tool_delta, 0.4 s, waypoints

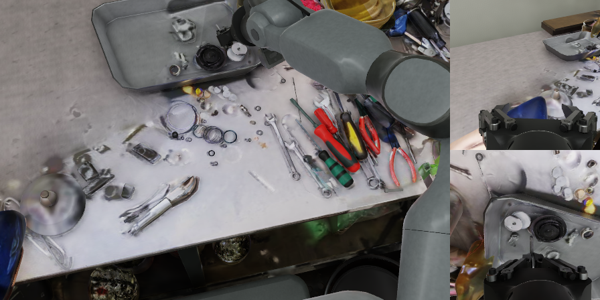R -2 1080 674, -29 84 45, -85 0 -53, 5. L -477 913 112, 13 56 82, 99 2 -17, 89. Camera 1166, 0 94 35, 100 0 0

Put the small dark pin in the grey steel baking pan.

R489491559507497515495
